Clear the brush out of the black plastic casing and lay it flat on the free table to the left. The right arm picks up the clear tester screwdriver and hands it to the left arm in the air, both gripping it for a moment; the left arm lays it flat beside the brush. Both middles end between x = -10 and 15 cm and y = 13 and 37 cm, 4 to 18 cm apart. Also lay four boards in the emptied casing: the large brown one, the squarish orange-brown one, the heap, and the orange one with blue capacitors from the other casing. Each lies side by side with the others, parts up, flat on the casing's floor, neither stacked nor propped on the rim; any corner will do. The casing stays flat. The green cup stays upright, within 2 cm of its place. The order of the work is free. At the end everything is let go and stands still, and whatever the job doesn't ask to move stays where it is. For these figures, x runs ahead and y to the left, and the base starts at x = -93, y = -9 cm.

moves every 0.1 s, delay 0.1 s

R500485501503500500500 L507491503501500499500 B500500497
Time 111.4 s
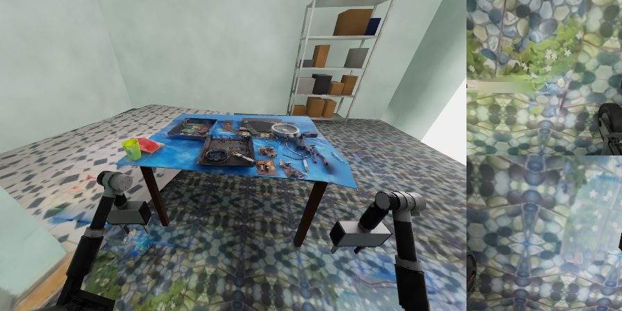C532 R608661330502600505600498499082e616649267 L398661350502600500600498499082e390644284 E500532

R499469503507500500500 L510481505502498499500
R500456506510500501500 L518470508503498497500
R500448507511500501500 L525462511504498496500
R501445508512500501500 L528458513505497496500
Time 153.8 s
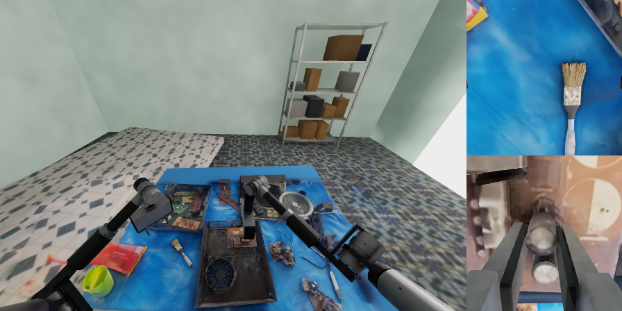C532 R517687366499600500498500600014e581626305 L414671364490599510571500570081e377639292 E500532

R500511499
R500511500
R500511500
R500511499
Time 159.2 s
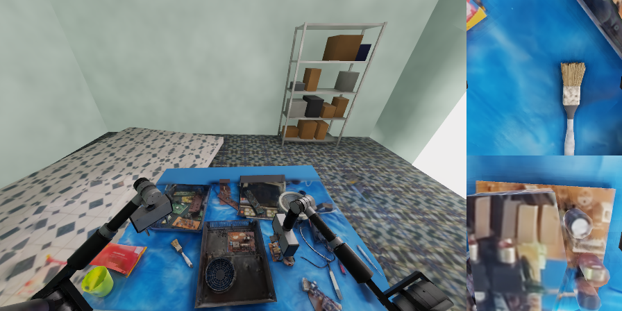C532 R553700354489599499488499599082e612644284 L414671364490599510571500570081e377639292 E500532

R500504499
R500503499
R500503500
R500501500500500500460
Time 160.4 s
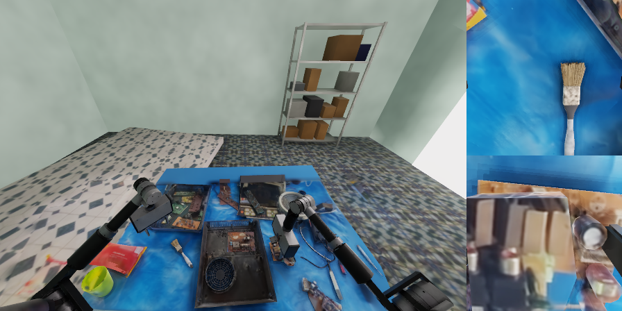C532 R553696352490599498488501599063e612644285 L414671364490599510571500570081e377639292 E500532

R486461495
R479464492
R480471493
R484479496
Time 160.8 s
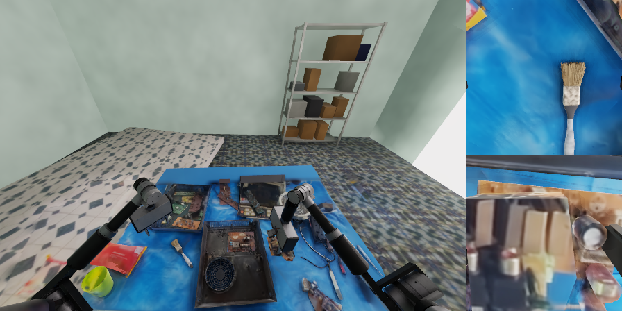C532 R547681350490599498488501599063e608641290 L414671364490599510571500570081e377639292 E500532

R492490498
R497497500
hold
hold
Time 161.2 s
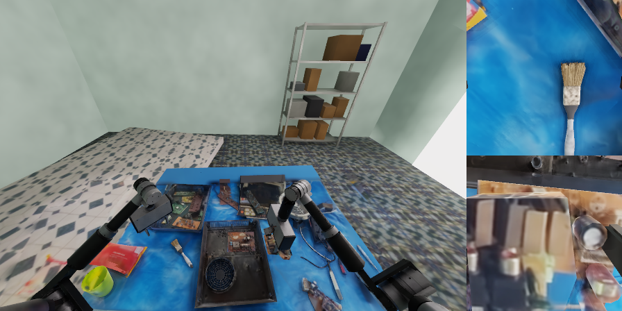C532 R544677349490599499488500599063e604640291 L414671364490599510571500570081e377639292 E500532

R485504496e491501500
R447515485499499500490e466502499
R404523468498497501490e438502496
R378524451498496501490e420498490
R377518441500495500490e417493485
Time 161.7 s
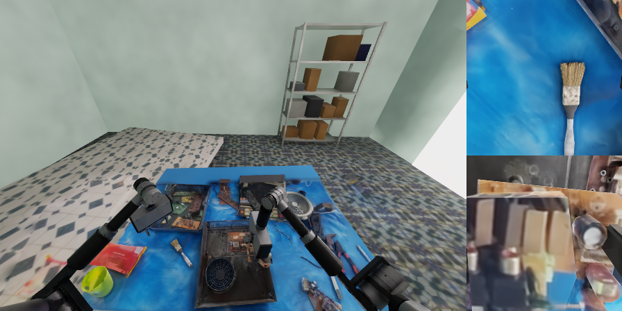C532 R516684342489599497487501599063e588640291 L414671364490599510571500570081e377639292 E500532

R399510445502495500490e431490483
R434503461502497500490e454492487
R474499484e481496494
R495499496
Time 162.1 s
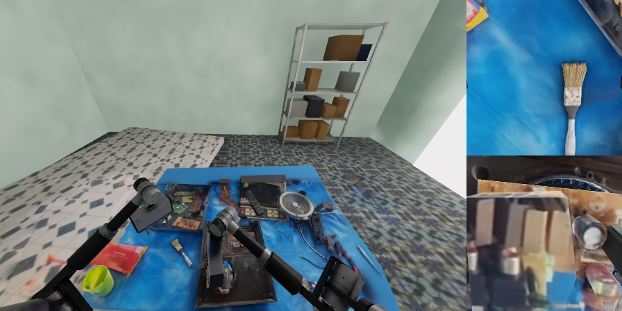C532 R479687324489599499482499598063e564638286 L414671364490599510571500570081e377639292 E500532

hold
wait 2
R500504501
R500509501
R500510500499499500490
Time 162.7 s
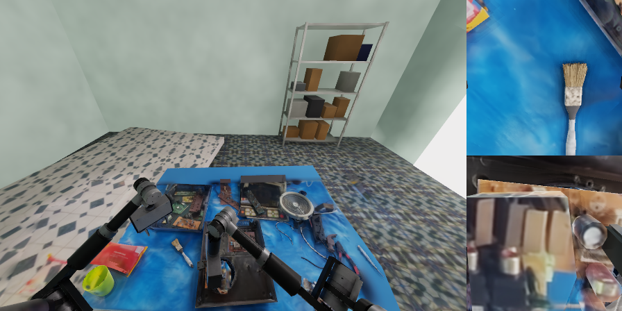C532 R481688322489599499480499598063e566638285 L416671360490599510570500572081e380639288 E500532

R500510500
R501510500e507499506
R501510499e508499507
R501508500
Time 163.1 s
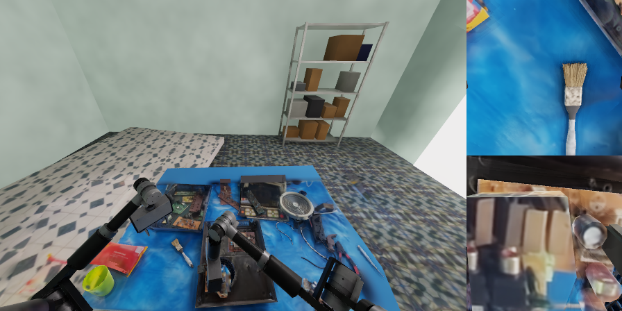C532 R479694323489599497481501598063e564638286 L414671364490599510571500570081e377639292 E500532

R500506500
R500505500
R500504500
R500503500
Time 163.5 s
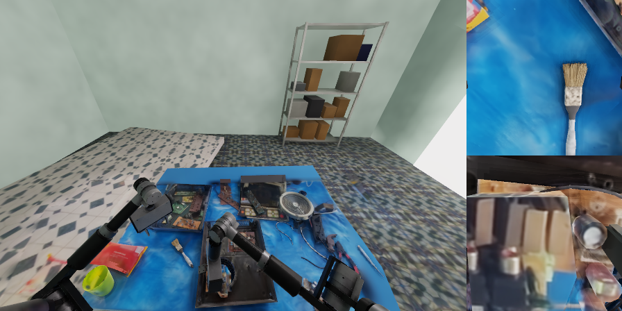C532 R479696324489599498482500598063e565638286 L414671364490599510571500570081e377639292 E500532

R500503500
R500501500500500500514
R500500499500500500514
R500499500500500500507
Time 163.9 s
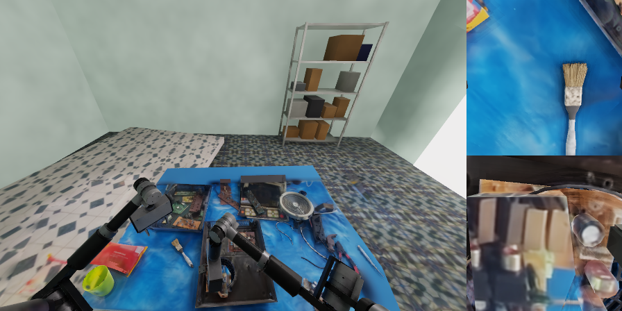C532 R479697324489599498482500598074e565638286 L414671364490599510571500570081e377639292 E500532

hold
hold
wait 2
R500486500
R500473500
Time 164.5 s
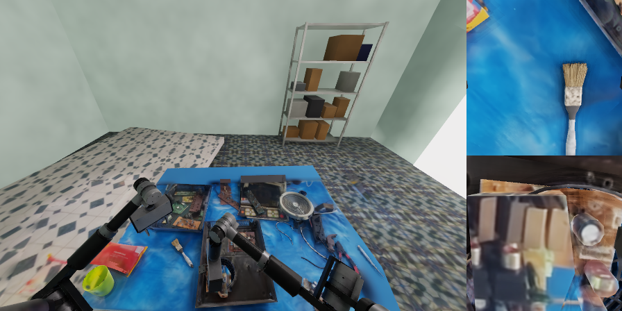C532 R479696324489599498482500598077e565638287 L414671364490599510571500570081e377639292 E500532

R507464499e508492515
R514459499e513492517
R521461500
R526463499
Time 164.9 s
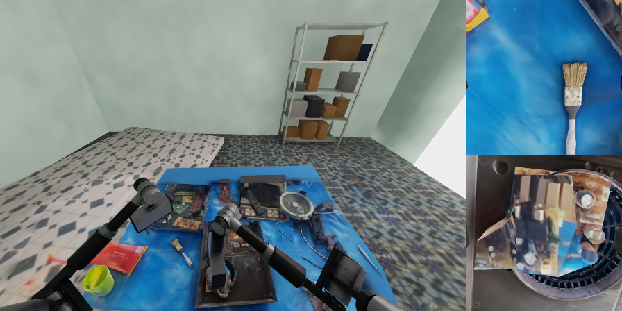C532 R483681322490599497481501598077e568636291 L414671364490599510571500570081e377639292 E500532

R521472500501500501505
R516479501501500501505
R508489500e508496507
R502497501e504496505
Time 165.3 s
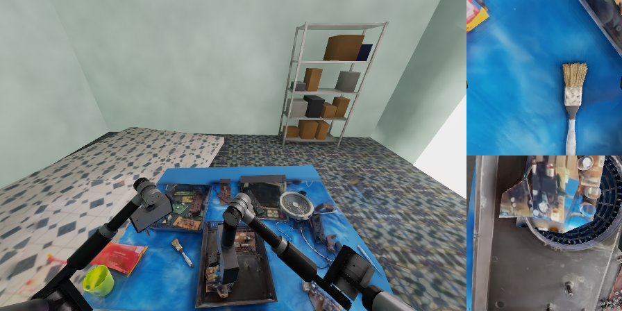C532 R491670321489599498481500598081e573635294 L414671364490599510571500570081e377639292 E500532

hold
hold
hold
R506503501499503500500e505502498
R523511504497510501500e521511493
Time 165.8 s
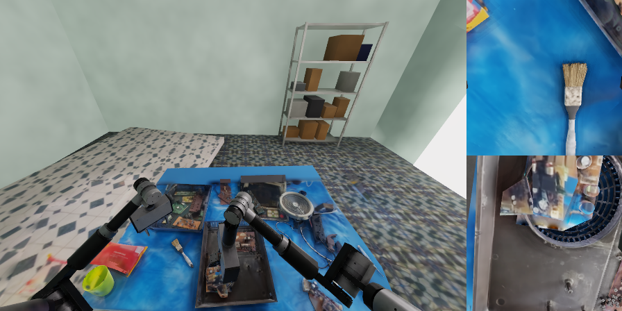C532 R492670322489599498482500598081e576636294 L414671364490599510571500570081e377639292 E500532

R547520507496519501500e542521486
R571530507495527501500e561528475
R590535504494532500500e574529464
R606536496495536497500e583525454
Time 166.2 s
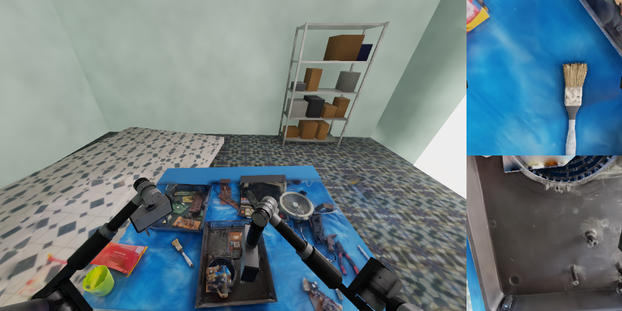C532 R518679323486599497512505599081e598643287 L416671360490599510570500572081e380639288 E500532

R614533488496537495500e587517446
R615528480498534493500e585507442
R609519476500530491500e577497444
R591510474500524492500e563490450
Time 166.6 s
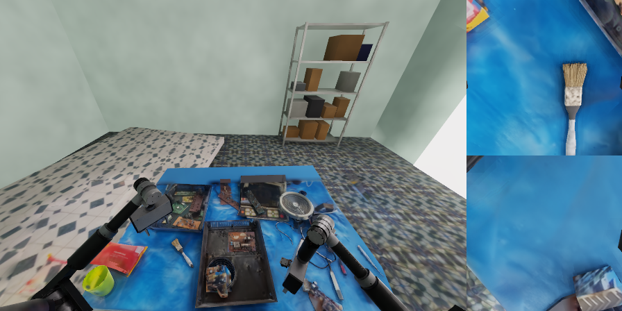C532 R569692316493600500566505575081e634649264 L416671360490599510570500572081e380639289 E500532

R571505478500517493500e547488462
R540501486501510495500e527491477
R516500494500504498500e510496492
R503500498
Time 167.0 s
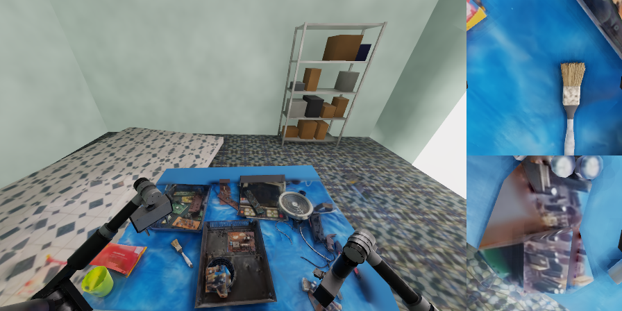C532 R585693310500600501579499562081e645646250 L414671364490599510571500570081e377639293 E500532

hold
hold
hold
R504501496500500500491
R509503493500500500491
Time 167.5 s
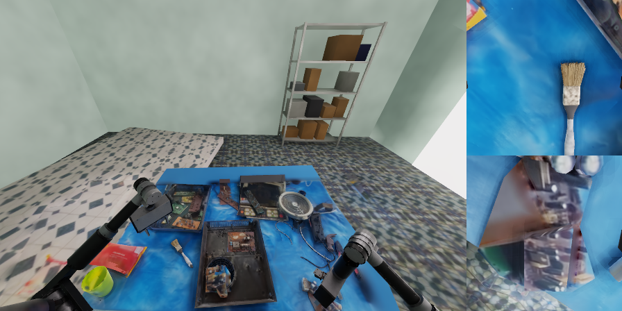C532 R586693309500600501579500561076e646646249 L414671364490599510571500570081e377639293 E500532

R511504491
R509503492
R508504492500500499490
R509505491501500499490
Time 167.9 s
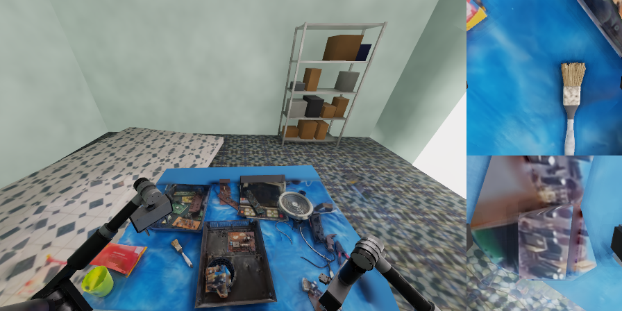C532 R589695306500600501579500561070e649645245 L414671364490599510571500570081e377639293 E500532

R507504493
R503504497500500500489
R500506500500500500490
R500507500
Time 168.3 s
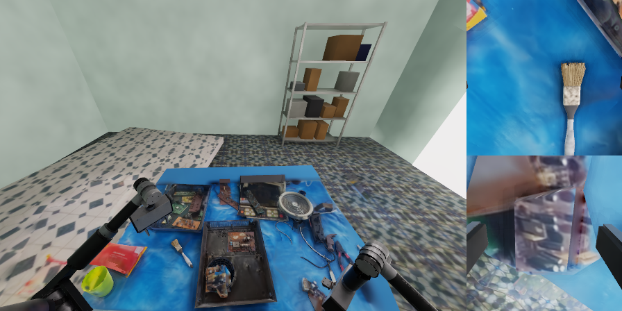C532 R591697304500600502579499561055e651644241 L414671364490599510571500570081e377639293 E500532

R500507500
R500506499
R500506499
R500507500
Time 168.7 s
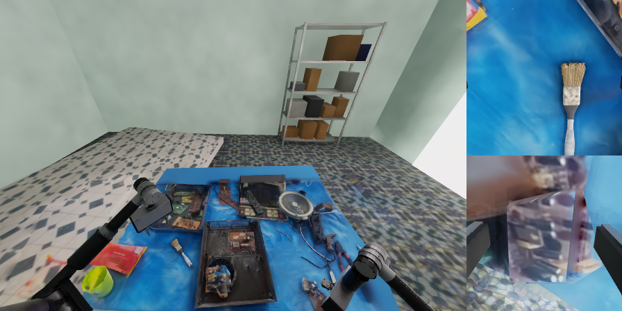C532 R592699304500600502579498561055e651644240 L414671364490599510571500570081e377639293 E500532

R500507500
R500505499
R500504499
R500503500
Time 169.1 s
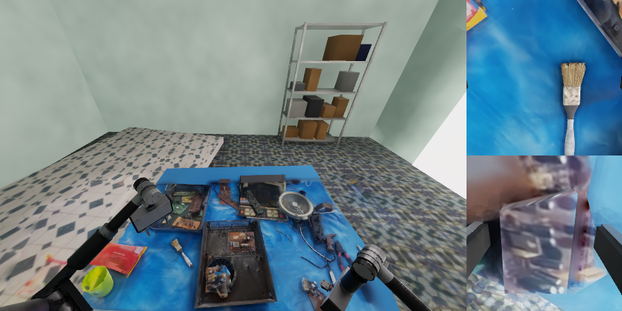C532 R592702304501600502579498561055e651644239 L414671364490599510571500570081e377639293 E500532

R500502500
R500501500500500500460
R500500500500500500460e496502497
R500500500499500500464e496502497
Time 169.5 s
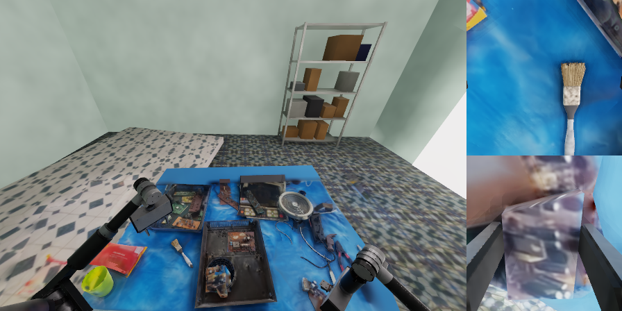C532 R592703304501600502579498561037e651644239 L414671364490599510571500570081e377639293 E500532

R500500499499500500464
R500500500500500500464
R500482500
R500465500
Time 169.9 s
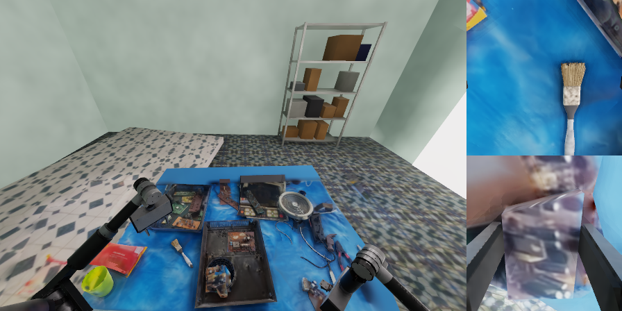C532 R592702303501600500579499561037e650645240 L414671364490599510571500570081e377639293 E500532

R491457503
R483451507
R473452509
R467456511
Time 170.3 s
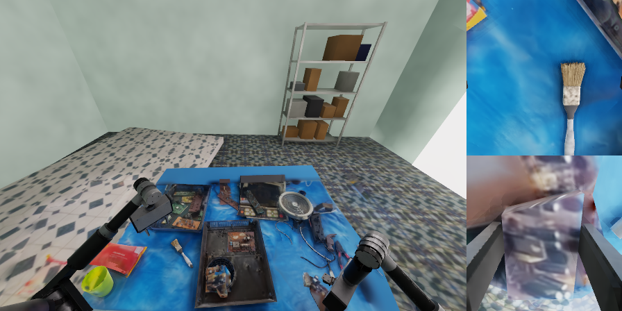C532 R587684303501600499579499561037e645646249 L414671364490599510571500570081e377639293 E500532

R470465510
R476472508
R489485504
R497496502
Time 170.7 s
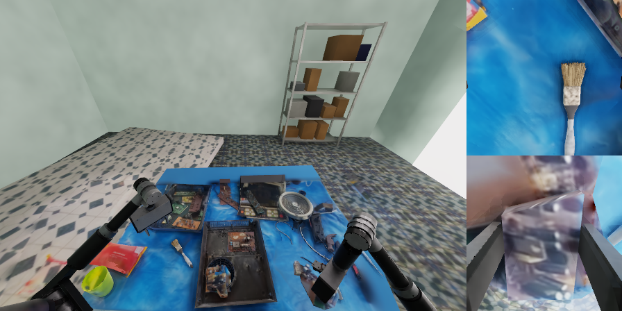C532 R577671307501600500579499561037e634647264 L414671364490599510571500570081e377639292 E500532

hold
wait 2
R495501501500502501490e496501500
R483506507499507502490e487503504
R468512513498512502490e474506510
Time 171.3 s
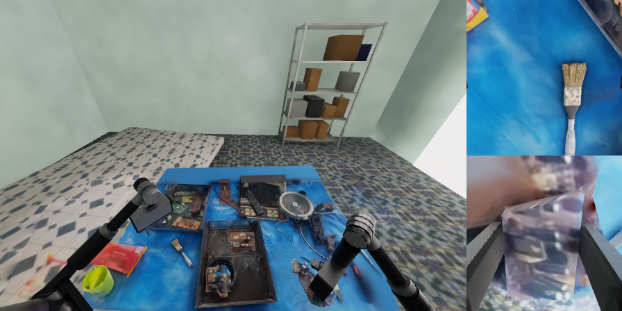C532 R575671308500600500581500559037e631648265 L414671364490599510571500570081e377639293 E500532

R454517517498516502490e463507513
R442520519498519502490e454506515
R436522518498521501490e449504515
R434522514498520500490e447502514
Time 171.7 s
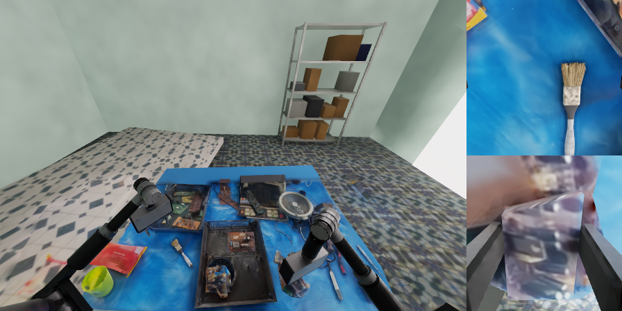C532 R555679316497600498594503534037e616650271 L414671364490599510571500570081e377639292 E500532

R434520511499518499490e447499512
R439517508500517498490e450497510
R449513504501514498490e458496507
R461509502501510498490e468496505
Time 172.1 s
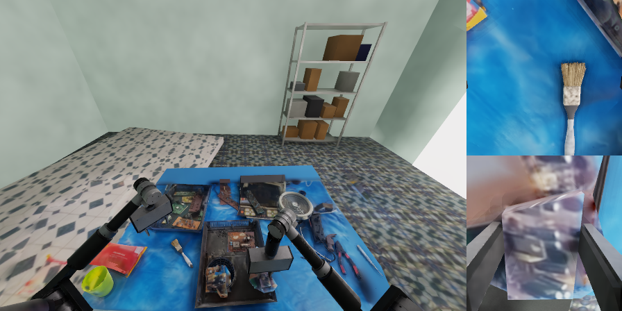C532 R529688322499600499600502506037e596650276 L414671364490599510571500570081e377639292 E500532

R476505500501505499490e480496503
R491501499e492499500
R498499500
hold
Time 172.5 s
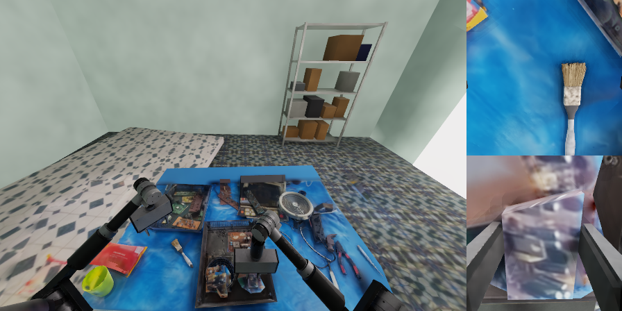C532 R520690322500600500600500499037e588649277 L414671364490599510571500570081e377639292 E500532

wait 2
R500504499
R500509499
R500510499499500499490
R500510499
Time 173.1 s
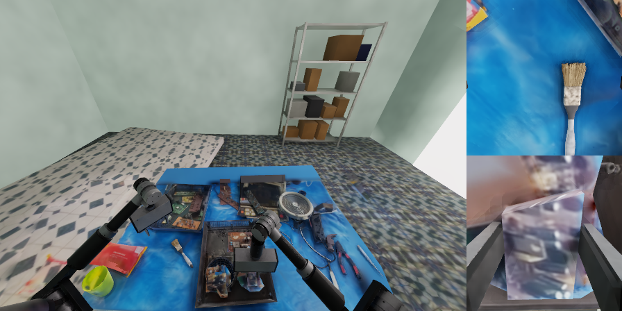C532 R520692323500600500600500499037e588650277 L414671364490599510571500570081e377639292 E500532

R500510500
R500510499
R500509499
R500507500
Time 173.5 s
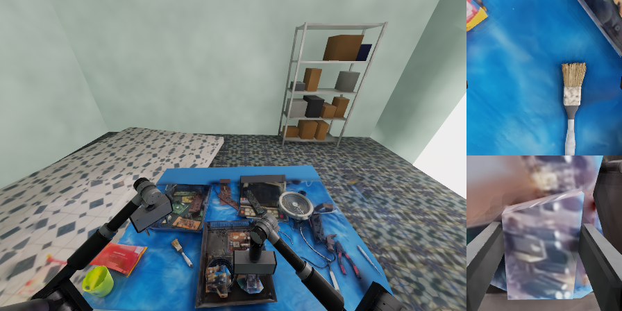C532 R519696323500600500600500499037e588650276 L414671364490599510571500570081e377639292 E500532

R500505500
R500504500
R501503500
R501502500
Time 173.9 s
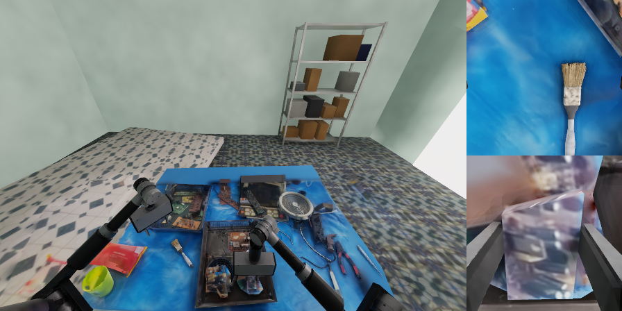C532 R520698324500600500600500499037e589650275 L414671364490599510571500570081e377639292 E500532

R500501500500500500514
R500500499500500500514
R500500499500500500509
hold
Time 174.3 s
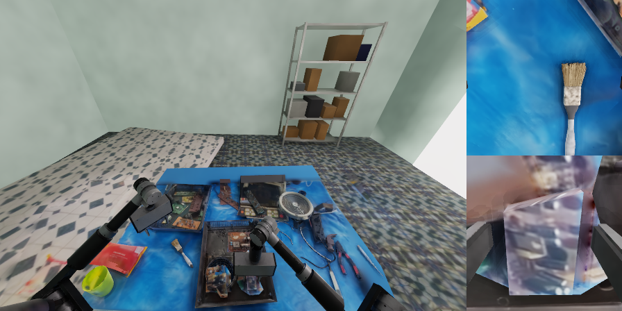C532 R520699323500600500600500499052e589651275 L414671364490599510571500570081e377639292 E500532

hold
hold
R500485500
R500471500
R508461504500500500509
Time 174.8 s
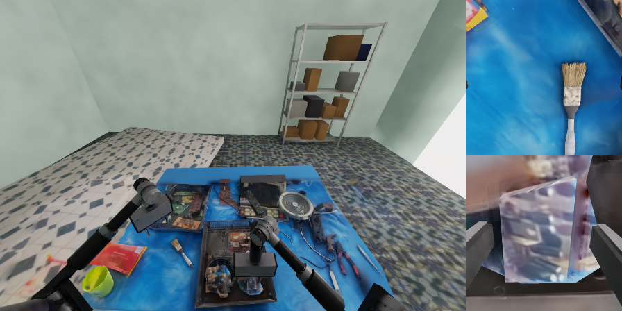C532 R520696322501600499600499499051e589650276 L414671364490599510571500570081e377639292 E500532

R516457506500500500509
R522458508501500501517
R527461510501500500515
R522470509501500500511
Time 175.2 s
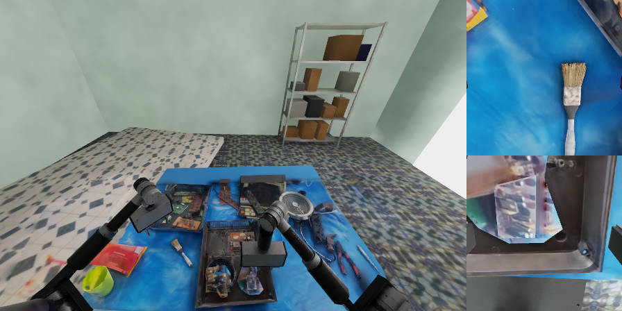C532 R529676324501600499600499499074e591647282 L414671364490599510571500570081e377639292 E500532

R516478506501500500508
R509488503
R502497502
hold
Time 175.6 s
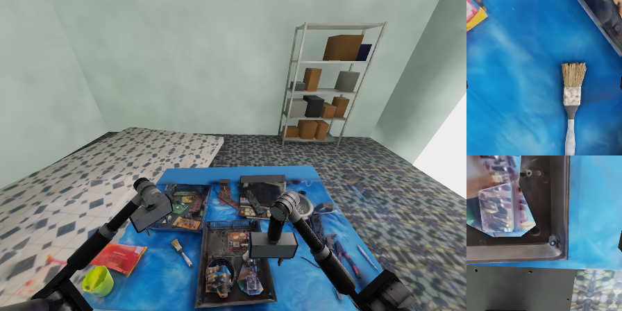C532 R534670326501600500600499499081e594645285 L414671364490599510571500570081e377639292 E500532

hold
R503500502e502500500
R510503509499500501500e506500499
R521507518e512501499
R533511526498500501500e518501498
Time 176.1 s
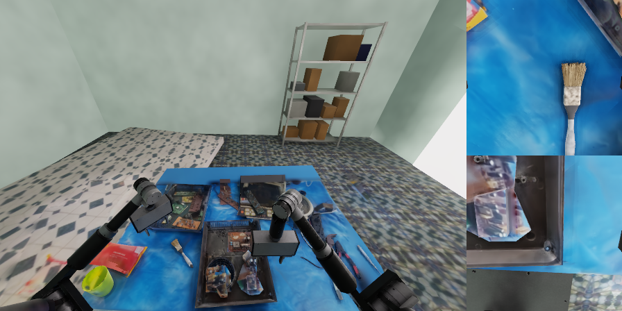C532 R537671329500600500600500500081e596645285 L414671364490599510571500570081e377639292 E500532

R544513531498499501500e522500498
R556515535498499501500e527500497
R566517537e530499496
R576517536499499500500e533498494
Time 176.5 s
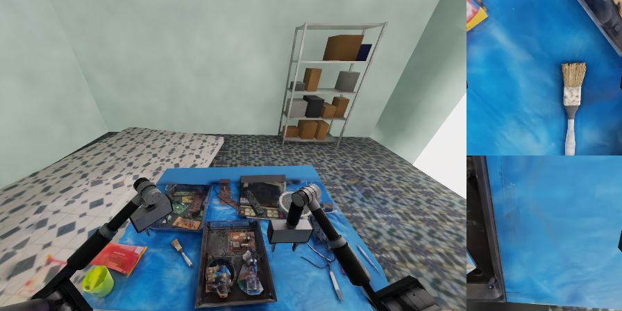C532 R561677345498600497600502503081e608645284 L414671364490599510571500570081e377639292 E500532

R585517532499498501500e535497493
R593516529e538496491
R596513523500499500500e537494491
R599511517501498499500e537494490
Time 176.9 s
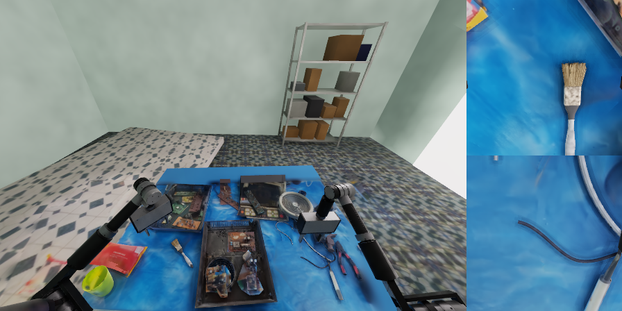C532 R600684357498600497600503507081e622643280 L414671364490599510571500570081e377639292 E500532

R594508510501498500500e534493489
R591506505501498500500e532492489
R582503500502498499500e528492490
R571501496502499498500e525493490
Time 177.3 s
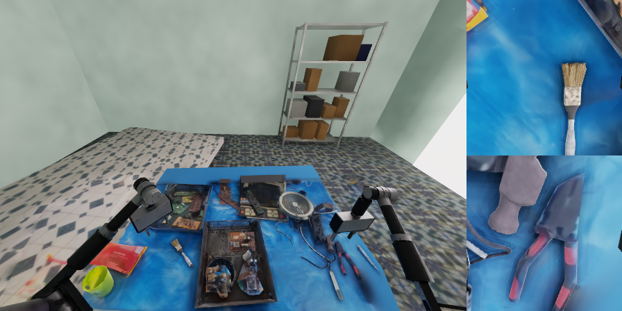C532 R634687359498600499599502511081e634641277 L414671364490599510571500570081e377639292 E500532

R560500495501499499500e521493492
R544499495e515494495
R524499497501500499500e508497497
R509499499e503499498
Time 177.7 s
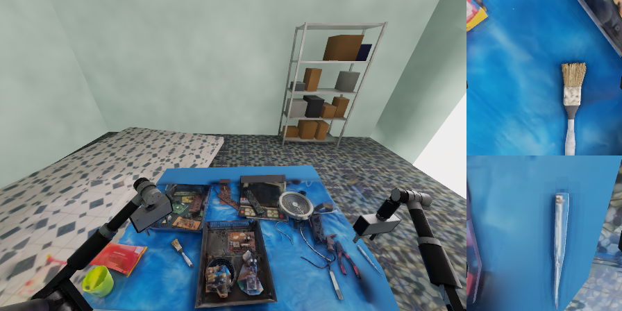C532 R656687357500600501599500512081e642638274 L414671364490599510571500570081e377639292 E500532

hold
hold
hold
hold
R502505499500500500484
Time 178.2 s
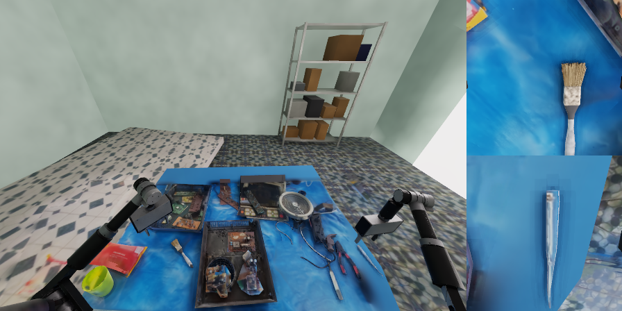C532 R658687357500600501599500512081e642638273 L414671364490599510571500570081e377639292 E500532

R504510499499500500484
R504511498499500501478
R503511498500499501481
R503511498500499500477
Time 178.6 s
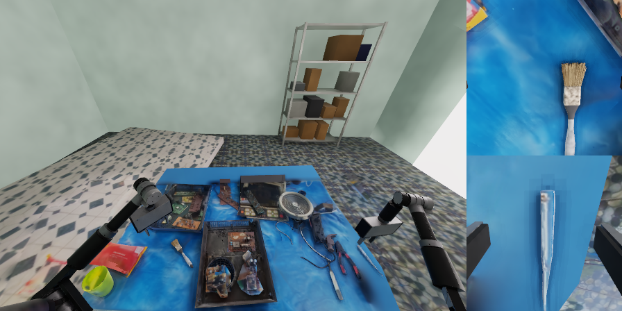C532 R659691357500600501599500513052e642639272 L414671364490599510571500570081e377639292 E500532

R503512498500500500482
R502512499500500500494
R501512499
R500511499
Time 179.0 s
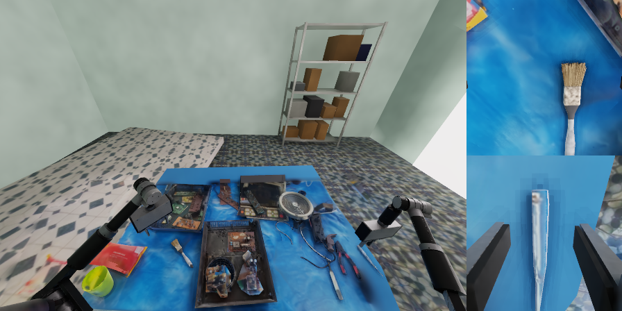C532 R661696356500600501599500513033e642639271 L414671364490599510571500570081e377639292 E500532

R500511499
R500512500
R500512500
R499509499
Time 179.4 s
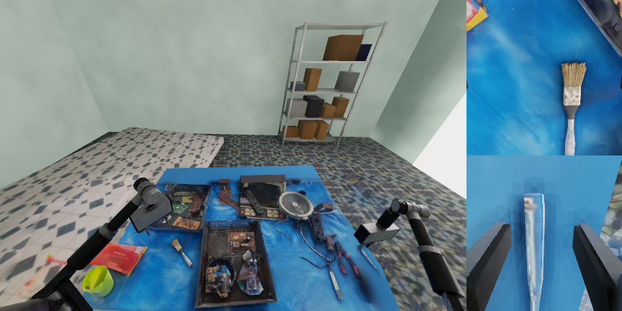C532 R661701356500600501599500513032e642640270 L414671364490599510571500570081e377639292 E500532

R499507499
R500506500
R500505500
R500503500
